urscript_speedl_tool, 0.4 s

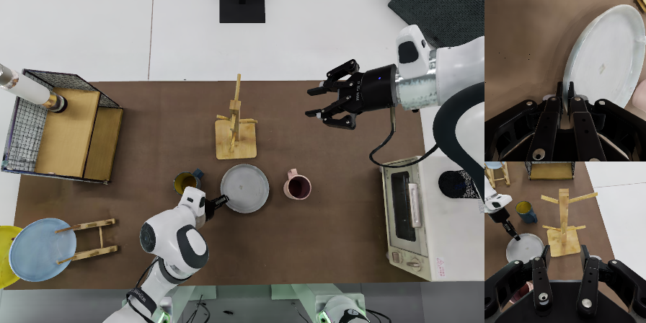R 164 485 207, -70 71 9, 13 -1 99, 47. L -55 857 -14, 48 84 26, 73 -55 40, 7. Camera 882, 1 99 15, 100 -1 0

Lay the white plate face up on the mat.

speedl(in_tool([0.000, 0.000, 0.000, 0.00, 0.00, 0.00]), a=5) # right
rq_move(116) # right
speedl(in_tool([-0.001, -0.002, 0.004, 0.00, 0.00, 0.00]), a=5) # left
rq_move(255) # left
